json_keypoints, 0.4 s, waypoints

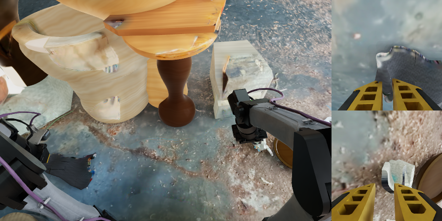R 320 -237 46, 13 -36 -92, 1 -93 37, 22. L 221 552 46, 3 7 -100, 7 -100 -7, 9. Camera -4 13 712, 56 9 -82, 5 -100 -8
{"right": {"points": [304.2, -193.1, 156.6, 319.9, -217.5, 38.3, 320.4, -256.2, 53.7]}, "left": {"points": [217.6, 543.3, 165.8, 222.1, 537.5, 45.1, 220.1, 566.0, 47.1]}}

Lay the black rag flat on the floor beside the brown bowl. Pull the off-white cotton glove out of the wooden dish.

{"right": {"points": [304.2, -193.2, 156.6, 320.0, -217.3, 38.3, 320.5, -256.6, 53.9]}, "left": {"points": [214.9, 541.4, 161.3, 218.5, 536.1, 41.0, 217.3, 556.1, 41.8]}}
